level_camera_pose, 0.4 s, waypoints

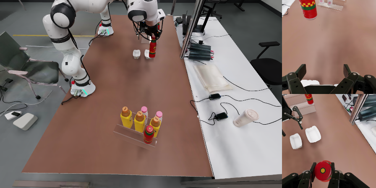R 106 527 954, 20 87 45, 91 1 -42, 36. L 24 675 1184, -2 72 -70, -100 -4 -2, 81. Camera 930, 0 80 59, 100 0 0
R526632489520587545591501458036 L506669546498572430400496498081

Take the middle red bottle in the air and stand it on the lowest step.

R521637504520585549592500461000 L509668544500571430400500500082
